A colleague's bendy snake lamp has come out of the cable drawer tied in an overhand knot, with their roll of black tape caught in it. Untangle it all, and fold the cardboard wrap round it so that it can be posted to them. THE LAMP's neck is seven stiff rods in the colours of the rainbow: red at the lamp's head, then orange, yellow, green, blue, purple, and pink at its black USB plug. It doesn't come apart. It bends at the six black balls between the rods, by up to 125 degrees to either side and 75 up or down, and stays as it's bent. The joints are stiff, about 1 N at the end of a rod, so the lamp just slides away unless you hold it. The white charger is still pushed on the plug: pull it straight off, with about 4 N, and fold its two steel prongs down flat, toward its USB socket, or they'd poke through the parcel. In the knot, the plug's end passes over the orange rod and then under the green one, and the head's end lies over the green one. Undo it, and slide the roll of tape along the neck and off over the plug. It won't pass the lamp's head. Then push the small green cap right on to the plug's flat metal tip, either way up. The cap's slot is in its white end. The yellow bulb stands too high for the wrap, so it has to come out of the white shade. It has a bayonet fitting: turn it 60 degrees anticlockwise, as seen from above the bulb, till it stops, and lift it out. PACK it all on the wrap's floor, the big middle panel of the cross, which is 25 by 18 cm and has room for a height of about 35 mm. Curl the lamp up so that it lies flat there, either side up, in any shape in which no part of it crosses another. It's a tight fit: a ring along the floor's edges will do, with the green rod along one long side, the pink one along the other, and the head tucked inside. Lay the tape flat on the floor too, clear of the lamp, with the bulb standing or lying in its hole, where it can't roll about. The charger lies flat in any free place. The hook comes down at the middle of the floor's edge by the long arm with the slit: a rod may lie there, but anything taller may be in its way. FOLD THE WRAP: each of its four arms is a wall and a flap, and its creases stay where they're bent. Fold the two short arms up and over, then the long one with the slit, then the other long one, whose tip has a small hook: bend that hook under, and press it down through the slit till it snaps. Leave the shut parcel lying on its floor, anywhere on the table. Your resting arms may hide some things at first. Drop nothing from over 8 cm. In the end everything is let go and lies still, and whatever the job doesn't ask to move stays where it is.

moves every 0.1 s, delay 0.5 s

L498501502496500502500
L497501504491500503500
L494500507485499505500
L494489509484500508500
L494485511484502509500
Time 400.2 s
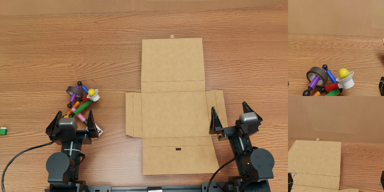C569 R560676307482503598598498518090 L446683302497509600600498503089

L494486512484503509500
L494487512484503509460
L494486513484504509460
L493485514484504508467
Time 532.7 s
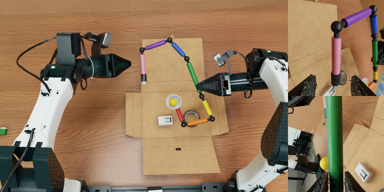C569 R540675321405533501529583547013 L486670335581547536558428463033

R499507502
R499506501
R499504500
R500502500
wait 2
L510508504498500500508
L520517508496500499508
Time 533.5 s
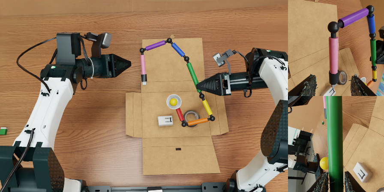C569 R540676321406533501530583547013 L486670335581547536558428463033

L517516508496499500505
L515516509496498500500
L513511513499497499500
L511508511499497499500
L510507510498497500500
L509503512500496500500
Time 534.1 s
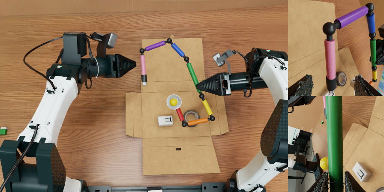C569 R540676321406534501530583548013 L490673336582546533556427462040

L507500511501496501500
L506498511500496501500
L505497512501496501500
L506495514502497500500
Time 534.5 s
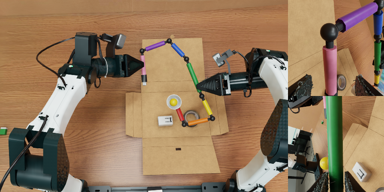C569 R540676321406534500530583548013 L495677338583545531555426462041

L504491514503497500500
L501489513504497500500
L499487512504497500500
L499487511504497500500
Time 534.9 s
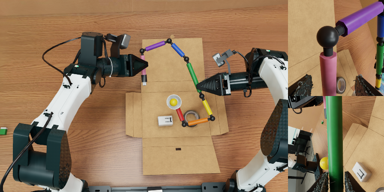C569 R540676321406534500530583548013 L499679339583546531555425463041

L499487511504497500500
L497488510504497500500
L494489508505498500500
L493490507505498500500
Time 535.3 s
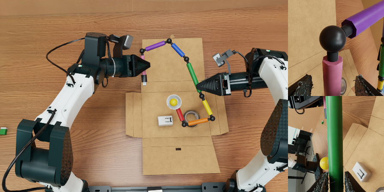C569 R540676321406534500530583547013 L500680339583546530555425463041

L494490507504498500500
L496490506504498500500
L496490506504498500500
L495490506504498500500
L496490506504498500500
L496490506504498500500
L495490506504498500500
L495490506504498500500
L496490506504498500500
L496490506504498500500
L496490506504498500500
L495490506504498500500
L496490506504498500500
L496491505504498500500
L496491506504498500500
L495491505503498500500
L495492504503498500500
L496492505503498500500
L495492505503498500500
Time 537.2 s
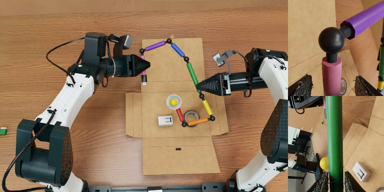C569 R540676321406534500530583547013 L500680340583546531555425463041

L495492504503498500500
L495492505503498500500
L495492505503498500500
L495492505503498500500
L495492505503498500500
L495492505503498500500
L492483507506497500500
L490474508508496500500
L493476506507497500500
L496481505506498500500
L498486504505499500500
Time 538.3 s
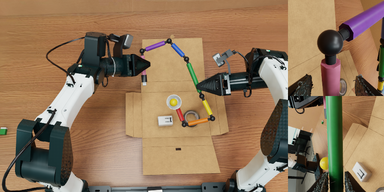C569 R540676321406534500530583547013 L500680340584545531555425462041

L498488504504499500500
L500492503503499500500
L501495502502500500500
L502498501500500500500
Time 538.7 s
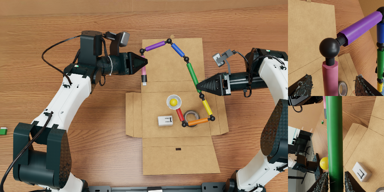C569 R540676321406534500530583547013 L498677341583544534555426461041

L502501500
L503503499498501500500
L504506499
L504505499
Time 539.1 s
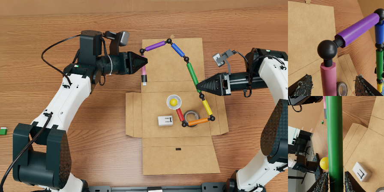C569 R540676321406534500530583547013 L498677341583544535555427460041

L504505499
L503505499
L503505499
L503505499
L503505499
L503505499
L503505499
L502505500
L502504500
L502503500
L502502499
L502502499
L502501499
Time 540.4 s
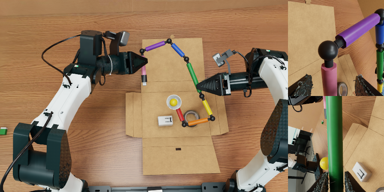C569 R540676321406534500530583547013 L498677341583544535555427460041

L502501499
L502501499
L502501499
L502501499
L502501499
L502501499
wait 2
L500500500499500500460
L500500500500500500460
L500500500500500500483
L500499500501501500488
